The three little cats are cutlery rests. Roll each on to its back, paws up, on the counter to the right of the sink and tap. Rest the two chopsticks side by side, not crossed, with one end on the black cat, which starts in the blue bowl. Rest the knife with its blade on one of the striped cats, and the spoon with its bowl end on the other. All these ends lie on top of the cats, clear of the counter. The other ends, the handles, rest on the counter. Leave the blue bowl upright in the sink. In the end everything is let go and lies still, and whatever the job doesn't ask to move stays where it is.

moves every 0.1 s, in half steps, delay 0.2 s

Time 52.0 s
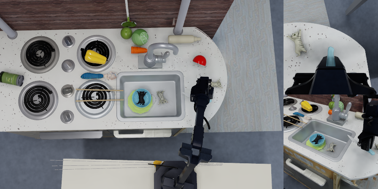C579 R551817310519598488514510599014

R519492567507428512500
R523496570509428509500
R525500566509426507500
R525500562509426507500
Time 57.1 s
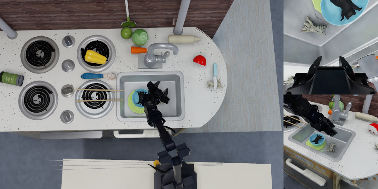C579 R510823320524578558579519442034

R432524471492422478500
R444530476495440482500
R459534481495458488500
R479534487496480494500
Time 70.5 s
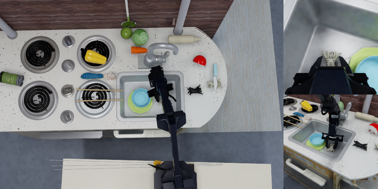C579 R513843313517587453594500534028

R500498500500500500488
R500500500500500500494
R500500500500500500494
R500500500500500500494
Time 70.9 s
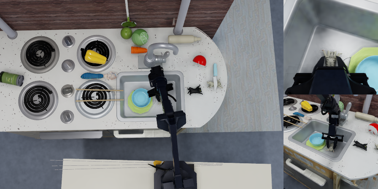C579 R513843313517587454594500534022

R500500500500500500504
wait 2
R502482498498498502500
R502462494
R505440488495496520500
R507418485495492536500
R519424483498490554500
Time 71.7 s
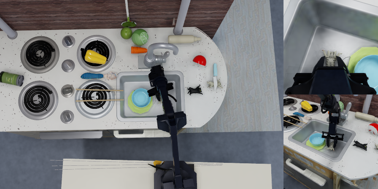C579 R513839313514588454594503535022

R522434478501490566500
R528442478507492570500
R533446480513494569500
R535452483523496567500
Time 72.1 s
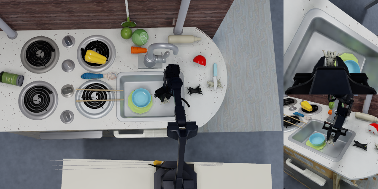C579 R515826310482587453580540544022

R539458485529500564500
R543462489536506559500
R545466491540508559500
R549476490546512553500
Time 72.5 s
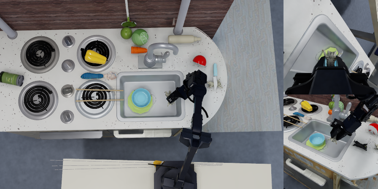C579 R521818308444576467552563557022

R551484490548516551500
R547488489551520544500
R545490487555524540500
R543498481555530534500
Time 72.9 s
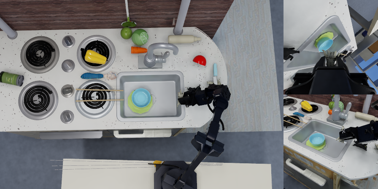C579 R529813307418557496533555577022

R540502477554534532500
R536506473552542526500
R532512472550548520500
R530518466545552513500
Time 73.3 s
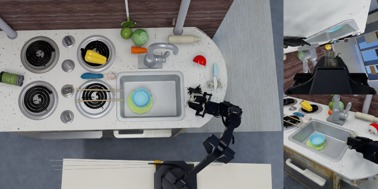C579 R538812305411531532541527587022

R528522466539554509500
R520530472525542506500
R513538479514530503500
R507530489510516501500
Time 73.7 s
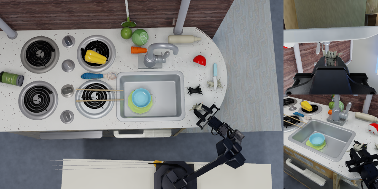C579 R543815301425510565565504576022

R506522496506506502500
R502516500502502500500
R500512500
R500506498
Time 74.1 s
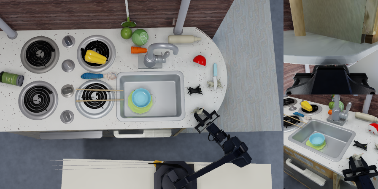C579 R545822298434505575575501566022

hold
hold
hold
R500500500502500500523
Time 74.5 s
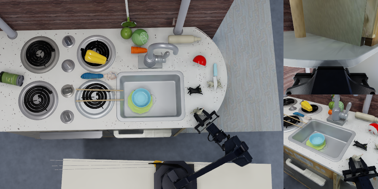C579 R545823298434505575575500566022

R500500500502500500523
R500500500500500500515
hold
hold
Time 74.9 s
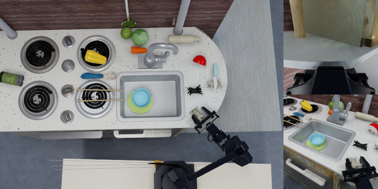C579 R545824298434505575575500566042

hold
hold
R498482496500496500500
R495464490500494502500
R477452494509474485500
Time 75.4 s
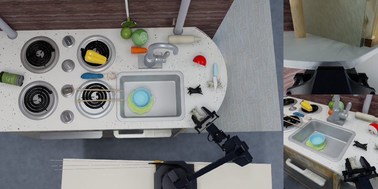C579 R545823298434505575575500566043

R460446497518456473500
R442456506525442464500
R428472509527432460500
R425482512531426460500
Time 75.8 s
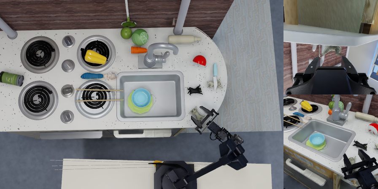C579 R541816297423509563561486578043

R429488511531428462500
R429492513533428463500
R429492511534426467500
R429494511534426469500
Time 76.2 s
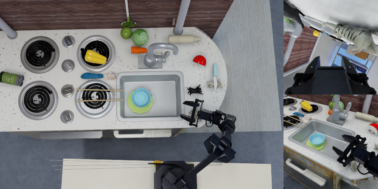C579 R528813299406523524513458590043

R429496513534426471500
R429500513534426473500
R427506513534424477500
R425508514535424479500
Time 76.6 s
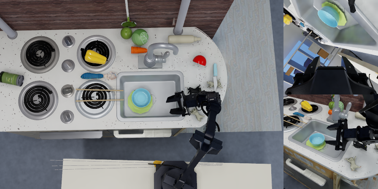C579 R516812301410542485461441571043

R423508518537424479500
R421512518535424481500
R419514518535424483500
R417518520537424483500
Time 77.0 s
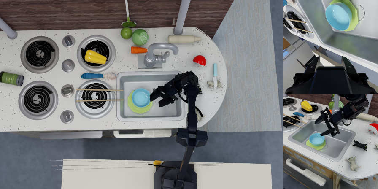C579 R503813305433562459426437525043

R415516522537426485500
R412514525539426485500
R412514527539426485500
R410512531541426487500
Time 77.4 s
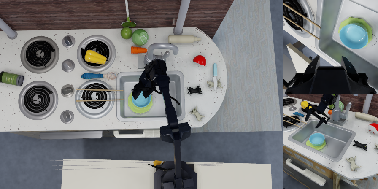C579 R489815310465580452421447470043

R410512533541426487500
R410510535543430485500
R408508535543430485500
R409504539545434483500
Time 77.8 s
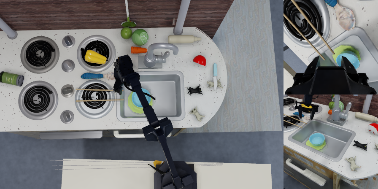C579 R473817318495595468444471422043

R411504541547436483500
R418508534541446485500
R428512531537456487500
R449522522525470490500
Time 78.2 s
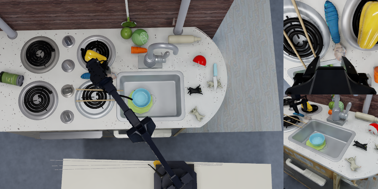C579 R458817327514599502482504402043

R467532510516482495500
R484522505508492497500
R494510500
R496502498
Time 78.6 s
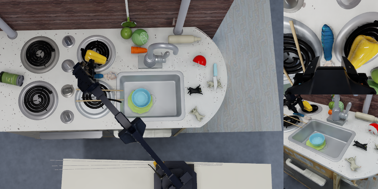C579 R450820331517597520500520402043

R496500498
R496500500
R496500498
R496500498
R496500498
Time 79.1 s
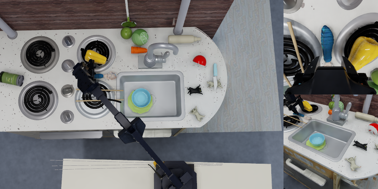C579 R450821331517596521501521402043

hold
hold
hold
hold
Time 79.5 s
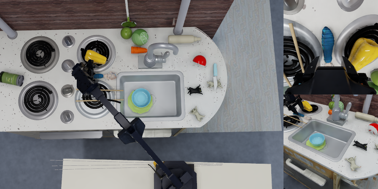C579 R449821331517596521501521402043

R500514496498500500487
R499528492496502500487
R502530494496502500491
R500530494
R500524496
